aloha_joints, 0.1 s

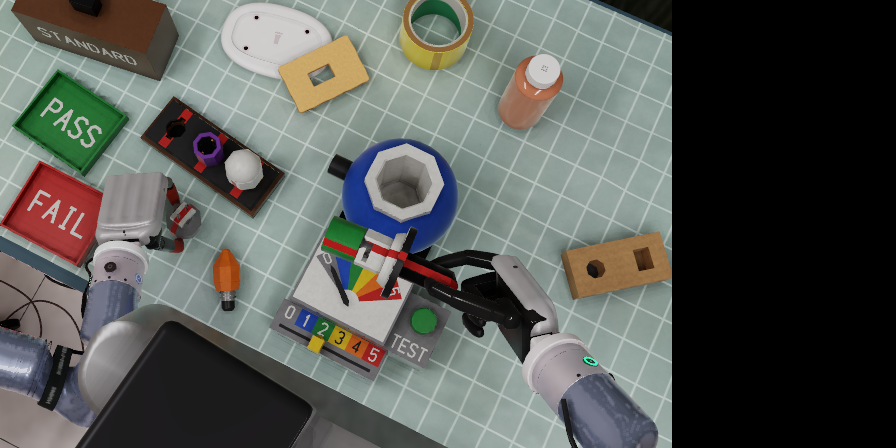R joints 44 -51 50 -101 119 27 -97, 393 -60 296, -4 100 0, 69 3 -72, 25, tips -12 73 144, -28 113 143, -27 76 81, -46 83 80, -63 89 75. L joints -24 -107 -24 -104 24 93 60, 348 270 38, 27 -39 -88, 82 58 0, 45, tips 14 61 145, 28 122 143, 26 80 79, 43 81 74, 61 89 69. Camera 230 -36 1109, 19 10 -98, 47 -88 0
[-0.417, -1.864, -0.420, -1.809, 0.419, 1.615, 1.052, 0.45, 0.014, 0.061, 0.145, 0.028, 0.122, 0.143, 0.026, 0.080, 0.079, 0.043, 0.081, 0.074, 0.061, 0.089, 0.069, 0.774, -0.883, 0.875, -1.761, 2.073, 0.477, -1.696, 0.25, -0.012, 0.073, 0.144, -0.028, 0.113, 0.143, -0.027, 0.076, 0.081, -0.046, 0.083, 0.080, -0.063, 0.089, 0.075]

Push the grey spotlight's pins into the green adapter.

[-0.436, -1.761, -0.354, -1.876, 0.422, 1.555, 1.121, 0.00, 0.014, 0.061, 0.145, 0.028, 0.122, 0.143, 0.026, 0.080, 0.079, 0.043, 0.081, 0.074, 0.061, 0.089, 0.069, 0.774, -0.883, 0.875, -1.761, 2.073, 0.477, -1.696, 0.00, -0.012, 0.073, 0.144, -0.028, 0.113, 0.143, -0.027, 0.076, 0.081, -0.046, 0.083, 0.080, -0.063, 0.089, 0.075]
